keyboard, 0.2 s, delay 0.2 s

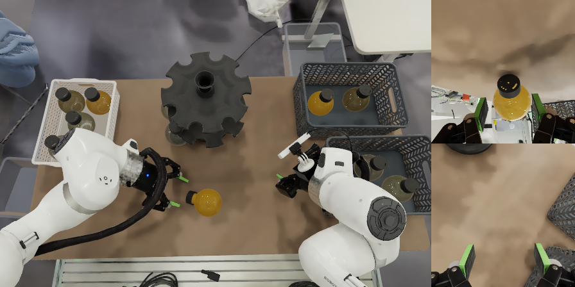R 213 754 184, -19 87 46, 78 -15 61, 85. L -104 800 118, 62 76 -20, 31 -1 95, 64. Camera 862, 0 95 32, 100 0 0

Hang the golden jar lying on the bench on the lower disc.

R> x1 L> d9 f15 s3 k1 l1
